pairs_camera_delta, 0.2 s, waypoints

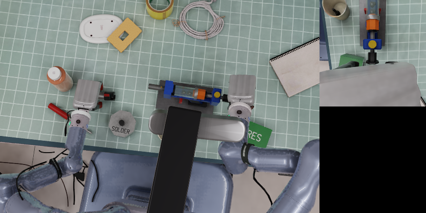R 226 -35 1243, -17 15 97, 15 -97 17, 58, tips -14 55 149, -28 126 147, -27 76 81, -46 82 80, -63 89 75. L -208 -38 1395, 41 3 91, 7 -100 0, 39, tips 13 64 144, 28 119 142, 26 80 79, 43 82 74, 61 89 69. Camera 1386, 0 -18 -98

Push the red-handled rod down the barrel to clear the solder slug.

R: position x=+0 y=+0 z=+0 rotation rx=+0.0 ry=+0.0 rz=+0.1 grip=-2 thumb thumb_x=+0 thumb_y=+0 thumb_z=+0 index index_x=+0 index_y=+0 index_z=+0 | L: position x=-12 y=+3 z=-24 rotation rx=+0.0 ry=-0.4 rz=+0.8 grip=+7 thumb thumb_x=+0 thumb_y=+1 thumb_z=+0 index index_x=+0 index_y=-1 index_z=+0
